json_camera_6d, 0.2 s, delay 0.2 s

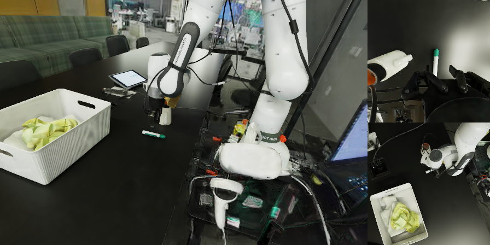R -142 16 900, -13 84 53, -18 51 -84, 67. Camera 575, 14 -84 -53
{"arm": {"position": [-0.142, 0.016, 0.900], "rotation": [0.975, 0.206, -0.086, -0.181, 0.505, -0.844], "gripper": 0.067}}

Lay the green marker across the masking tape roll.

{"arm": {"position": [-0.146, 0.014, 0.902], "rotation": [0.971, 0.221, -0.096, -0.197, 0.500, -0.843], "gripper": 0.068}}
